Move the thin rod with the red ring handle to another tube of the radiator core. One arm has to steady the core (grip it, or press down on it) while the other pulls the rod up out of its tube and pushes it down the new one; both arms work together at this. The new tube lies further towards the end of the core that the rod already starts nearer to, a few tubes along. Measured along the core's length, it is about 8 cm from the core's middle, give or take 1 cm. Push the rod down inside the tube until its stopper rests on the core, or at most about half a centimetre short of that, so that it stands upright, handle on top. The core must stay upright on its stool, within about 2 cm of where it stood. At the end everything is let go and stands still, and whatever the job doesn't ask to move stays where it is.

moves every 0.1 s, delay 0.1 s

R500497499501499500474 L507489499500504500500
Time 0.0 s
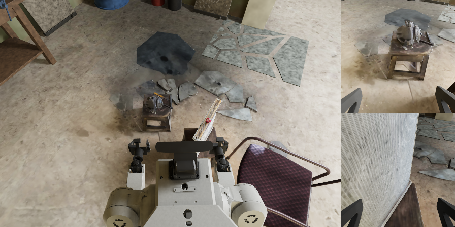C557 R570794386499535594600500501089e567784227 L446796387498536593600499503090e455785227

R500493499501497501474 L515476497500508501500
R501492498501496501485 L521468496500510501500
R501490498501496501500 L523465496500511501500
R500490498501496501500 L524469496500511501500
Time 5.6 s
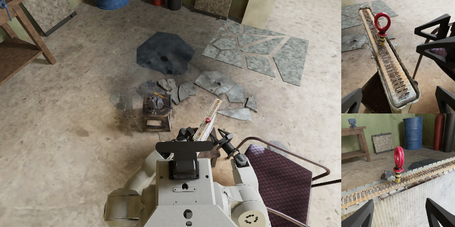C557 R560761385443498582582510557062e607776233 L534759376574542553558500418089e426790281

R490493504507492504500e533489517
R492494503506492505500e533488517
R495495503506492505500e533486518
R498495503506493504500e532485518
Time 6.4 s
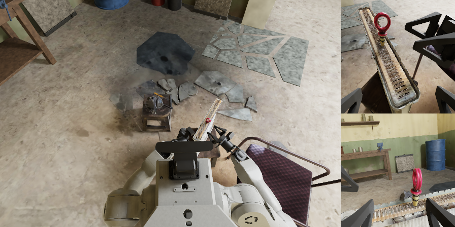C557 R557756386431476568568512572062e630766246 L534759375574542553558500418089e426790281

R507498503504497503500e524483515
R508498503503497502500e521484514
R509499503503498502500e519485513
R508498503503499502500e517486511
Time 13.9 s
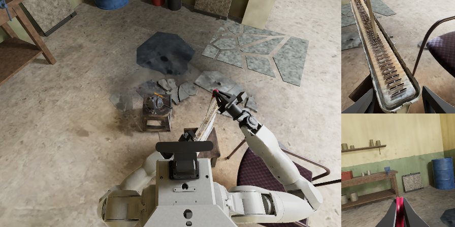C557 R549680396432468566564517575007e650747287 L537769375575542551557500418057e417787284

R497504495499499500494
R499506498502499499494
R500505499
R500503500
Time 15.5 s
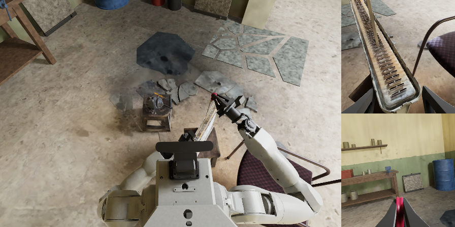C557 R549684394431466564564513576007e650748284 L537769375575542551557500418057e417787284

R500504501502500498494
R500503501502500498494
R501506502
R501508501499501500494
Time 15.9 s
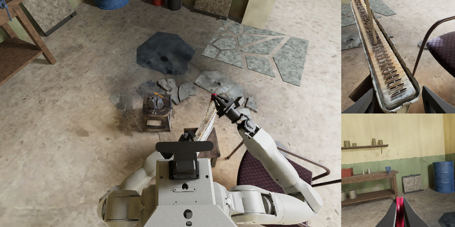C557 R548685394430466563564510576007e650748284 L537769375575542551557500418057e417787284

R501507501
R501504501
hold
hold
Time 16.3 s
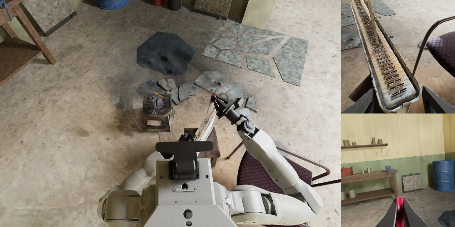C557 R548687394430467563564510576007e650749282 L537769375575542551557500418057e417787284

hold
R501512500
R500524500
R500537501
R501542501
R502533501
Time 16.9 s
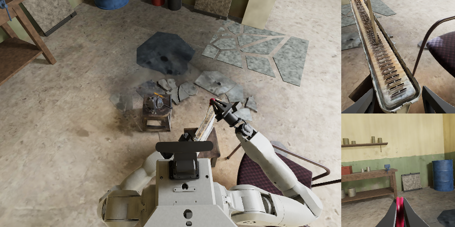C557 R548698394430466563564510576007e649751278 L537769375575542551557500418057e417787284

R501533500
R500536500
R500531500
R501535501
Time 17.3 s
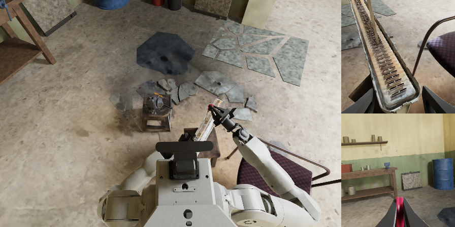C557 R548711394430467564565510576007e647754273 L537769375575542551557500418057e417787284

R501535499
R501531499
R501534500
R501535500
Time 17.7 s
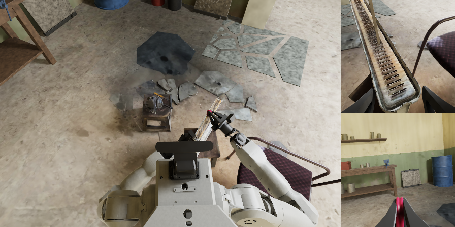C557 R548723394430467564565510576007e644756268 L537769375575542551557500418057e417787284

R501531500
R501533500
R500533500
R500530500
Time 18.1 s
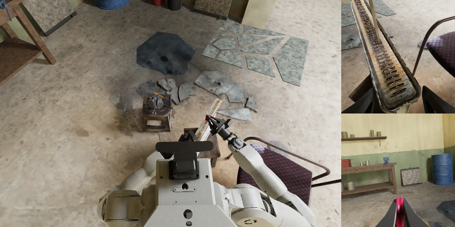C557 R548736394430467563564510576007e642759265 L537769375575542551557500418057e417787284

R501527500
R501521500
R500517500
R500514500
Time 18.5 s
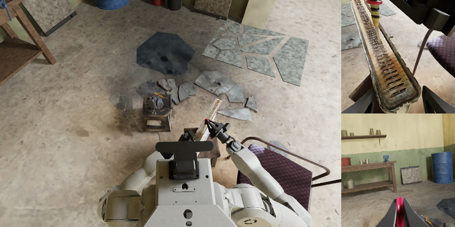C557 R548745394430467564565510576007e639762264 L537769375575542551557500418057e417787284

R500509500
R500506500
R500507500
R500508500
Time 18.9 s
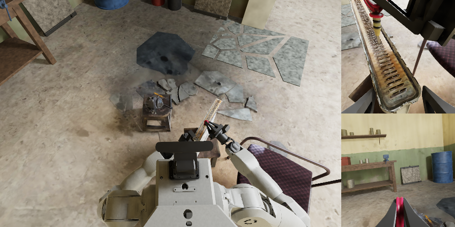C557 R548748394430467564564510576007e638763263 L537769375575542551557500418057e417787284

R500509500
R500505500
R500505500
R500506500
